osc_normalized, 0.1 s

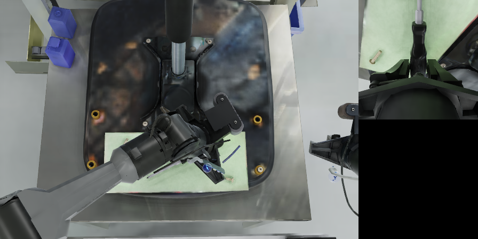R 225 -322 127, 48 -6 -87, 12 99 0, 23. L 229 -61 93, 16 -32 -93, 90 44 0, 25. Camera 27 3 919, 30 0 -95, -2 -100 0

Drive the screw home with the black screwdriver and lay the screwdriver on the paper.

[0.000, 0.000, 0.000, 0.000, 0.000, 0.000, 0.45, 0.001, -0.003, 0.002, 0.000, 0.000, 0.000, 1.00]
